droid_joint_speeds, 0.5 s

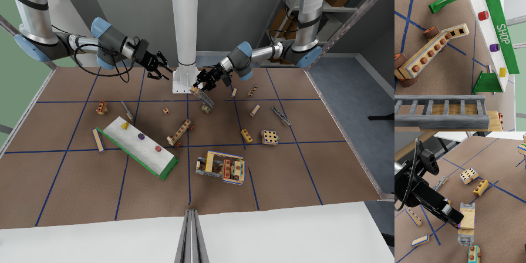R joints 28 -81 128 -40 110 40, 301 -98 342, 13 79 -60, 78 -45 -43, 41. L joints -22 -104 -116 -149 -93 -97, 333 60 270, 28 -78 -56, 8 -56 82, 63. Camera 857 1 809, -41 7 -91, 6 100 5

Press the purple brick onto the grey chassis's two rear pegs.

[0.07, -0.10, 0.06, 0.04, 0.07, 0.01, 0.53, -0.07, -0.05, 0.04, 0.06, -0.17, 0.12, 0.73]
